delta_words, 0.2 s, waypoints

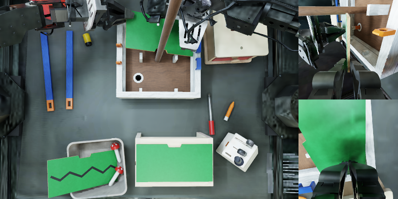R 122 594 207, -2 100 2, 18 -2 98, 0. L -35 552 231, 91 37 19, -38 92 2, 5. Camera 701, 3 100 3, 100 -3 0

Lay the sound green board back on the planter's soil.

R right 2 down 12 near 3 tipnear 1 tipright 1 L left 1 down 5 near 3 tipleft 1 open 17
